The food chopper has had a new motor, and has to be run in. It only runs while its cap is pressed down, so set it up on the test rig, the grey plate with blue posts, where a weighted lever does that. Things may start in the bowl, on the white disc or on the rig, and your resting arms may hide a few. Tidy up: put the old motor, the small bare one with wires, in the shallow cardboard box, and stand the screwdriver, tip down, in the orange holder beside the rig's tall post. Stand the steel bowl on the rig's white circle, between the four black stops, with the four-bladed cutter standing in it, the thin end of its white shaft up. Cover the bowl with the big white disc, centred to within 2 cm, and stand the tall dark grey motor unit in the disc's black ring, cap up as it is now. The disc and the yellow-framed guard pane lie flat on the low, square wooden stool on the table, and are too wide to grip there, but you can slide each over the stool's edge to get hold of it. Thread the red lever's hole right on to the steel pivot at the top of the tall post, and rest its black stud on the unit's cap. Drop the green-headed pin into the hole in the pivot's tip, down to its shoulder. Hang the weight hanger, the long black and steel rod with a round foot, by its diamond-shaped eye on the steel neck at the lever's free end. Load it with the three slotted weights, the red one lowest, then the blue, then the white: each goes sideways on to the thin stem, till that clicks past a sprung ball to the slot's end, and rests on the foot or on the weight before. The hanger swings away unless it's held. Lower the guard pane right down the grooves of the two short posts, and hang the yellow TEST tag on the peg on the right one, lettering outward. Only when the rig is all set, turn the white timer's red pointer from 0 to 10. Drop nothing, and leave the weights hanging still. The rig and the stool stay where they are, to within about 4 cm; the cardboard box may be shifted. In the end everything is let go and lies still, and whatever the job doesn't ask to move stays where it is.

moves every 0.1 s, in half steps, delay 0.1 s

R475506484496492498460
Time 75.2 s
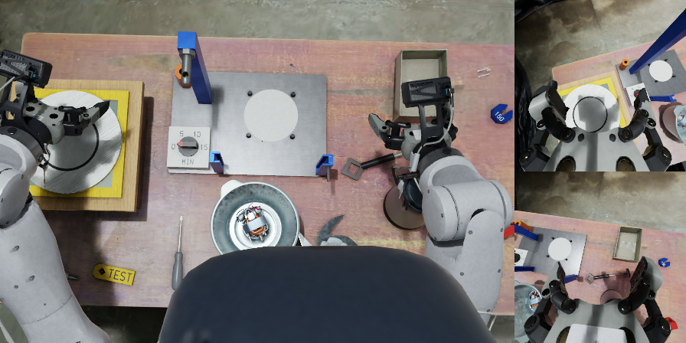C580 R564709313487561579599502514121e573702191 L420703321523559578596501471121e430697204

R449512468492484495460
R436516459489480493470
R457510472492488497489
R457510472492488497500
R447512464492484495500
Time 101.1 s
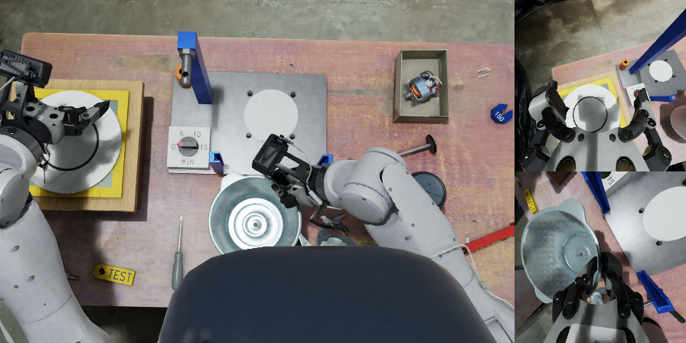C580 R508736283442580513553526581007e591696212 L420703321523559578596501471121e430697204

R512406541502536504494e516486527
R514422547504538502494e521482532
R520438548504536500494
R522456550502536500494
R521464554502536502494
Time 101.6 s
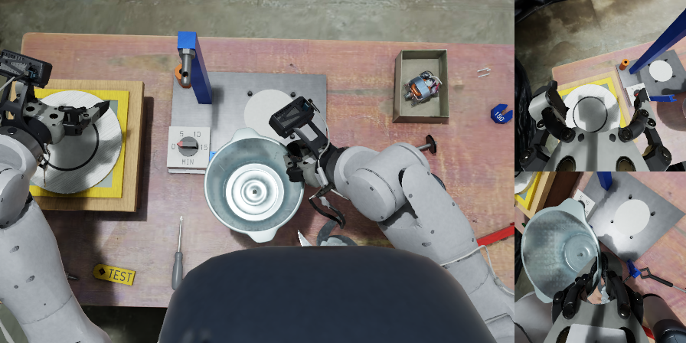C580 R513719294450581532578526557007e593694217 L420703321523559578596501471121e430697204

R521476554502536502494e508488527
R523486556502538502494e511484529
R527502556502536500494
R525510556502538500494
R520522550502538500494
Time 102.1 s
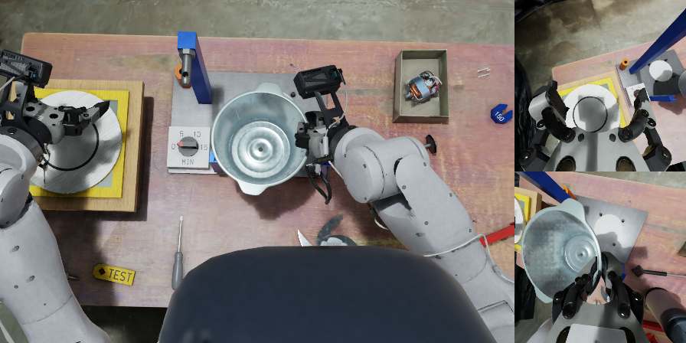C580 R520717308464580548593526526007e591693222 L420703321523559578596501471121e430697204

R516530547502536502494e474508506
R513546537500534502494e466514497
R511550529500528500494
R504546520498524502494
R504534518500520502494
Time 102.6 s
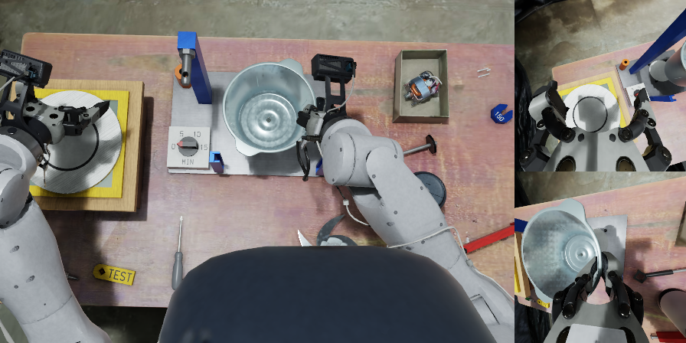C580 R525727319481580558597525497007e583696221 L420703321523559578596501471121e430697204

R503526514500514500494e452518484
R503520512500512500494e450516482
R497518508498510504494
R499512508500508504494
R503508508500508502494
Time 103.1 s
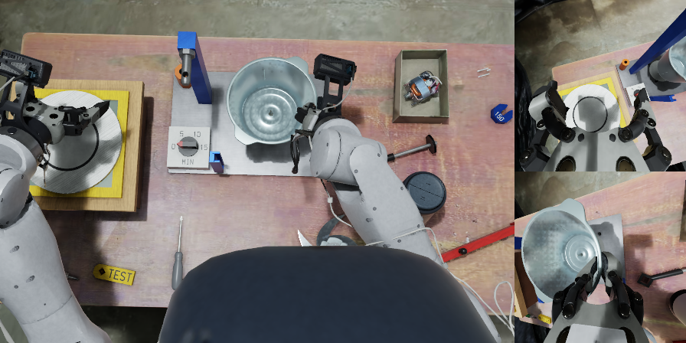C580 R526734322488580559596525486007e574699219 L420703321523559578596501471121e430697204

R501508506500506502494e463508487
R501508508502506500494e458510483
R496510504500508502494
R498506504
R500498504
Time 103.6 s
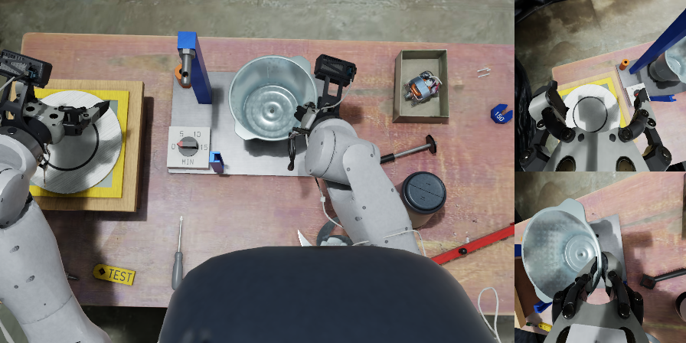C580 R527737323492580560595525481007e568700216 L420703321523559578596501471121e430697204

R500496504e486502495
R500494504e486502495
R498496500
R498496500
R498494502
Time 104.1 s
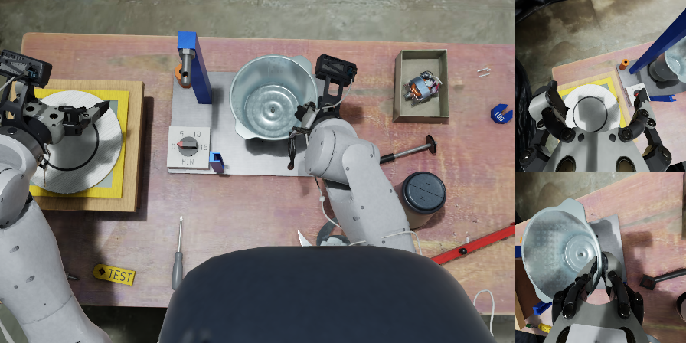C580 R527738323492580560595525480007e567700216 L420703321523559578596501471121e430697204

R498494504
R500494504
R500492504
R500492504
R500492504
R500492504
R500492504
R498492504
R498496502
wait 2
